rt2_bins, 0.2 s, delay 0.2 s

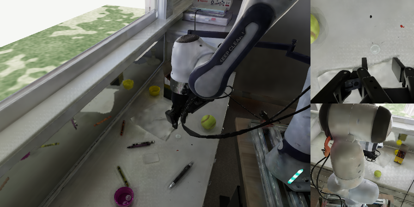R 394 -80 77, 0 0 -100, 60 80 0, 44. Camera 378 511 645, 15 -77 -63, -98 -19 0

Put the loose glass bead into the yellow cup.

0 128 128 128 127 128 128 127
